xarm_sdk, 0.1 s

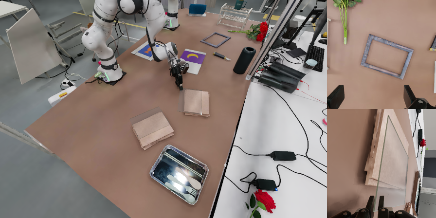R 563 -411 35, 65 -64 -41, 30 -28 91, 11. L 594 511 484, 1 0 -100, 9 -100 0, 88. Camera 819 -1102 767, -30 51 -80, 87 50 -1
right.set_servo_cartesian([562.9, -411.1, 35.4, 114.2, 0.3, 45.5])
right.set_gripper_position(107)
left.set_servo_cartesian([593.8, 510.9, 483.6, 179.9, -0.8, 4.9])
left.set_gripper_position(844)

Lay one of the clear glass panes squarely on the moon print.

right.set_servo_cartesian([563.1, -410.6, 39.1, 114.2, 0.2, 45.5])
right.set_gripper_position(2)
left.set_gripper_position(850)
